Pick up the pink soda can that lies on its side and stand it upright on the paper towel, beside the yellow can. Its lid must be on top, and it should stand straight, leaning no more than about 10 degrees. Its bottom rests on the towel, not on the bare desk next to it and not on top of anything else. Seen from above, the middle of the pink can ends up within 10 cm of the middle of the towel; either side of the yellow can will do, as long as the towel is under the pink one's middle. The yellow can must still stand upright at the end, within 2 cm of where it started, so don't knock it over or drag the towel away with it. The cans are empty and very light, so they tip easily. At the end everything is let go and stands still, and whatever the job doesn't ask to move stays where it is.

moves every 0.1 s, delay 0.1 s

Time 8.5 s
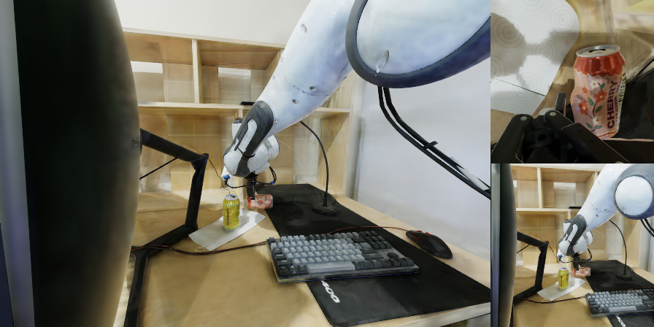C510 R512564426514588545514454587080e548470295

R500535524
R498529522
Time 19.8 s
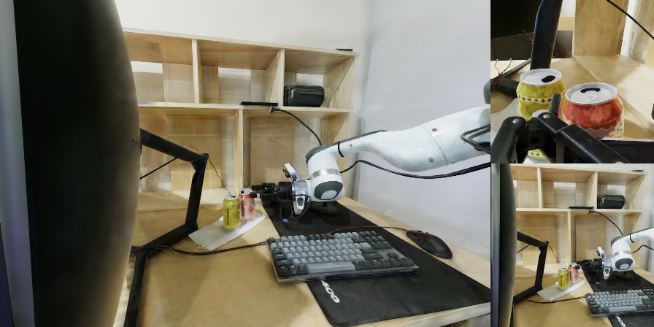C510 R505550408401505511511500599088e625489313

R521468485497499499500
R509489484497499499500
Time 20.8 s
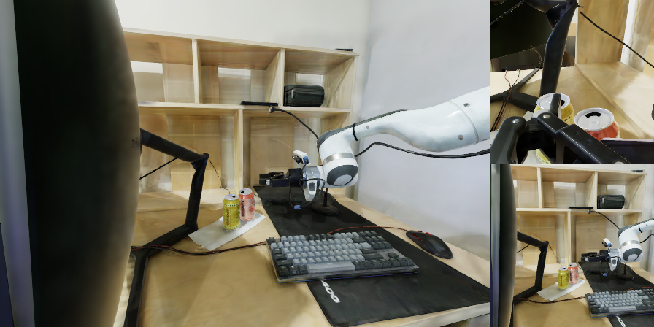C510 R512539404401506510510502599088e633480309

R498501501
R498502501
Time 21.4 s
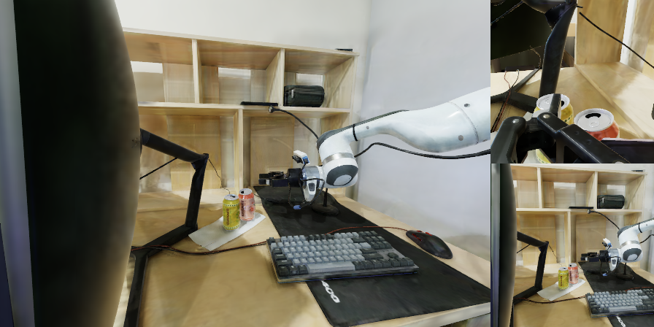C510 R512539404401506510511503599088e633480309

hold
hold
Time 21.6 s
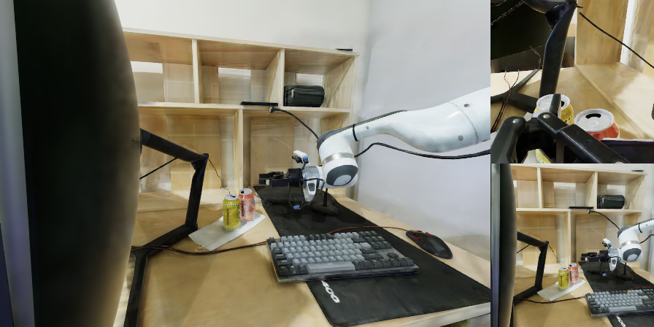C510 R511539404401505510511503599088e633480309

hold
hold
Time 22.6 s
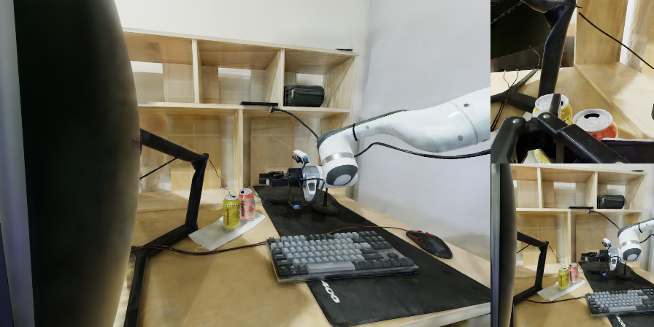C510 R512539404401506510511502599088e633480309

done
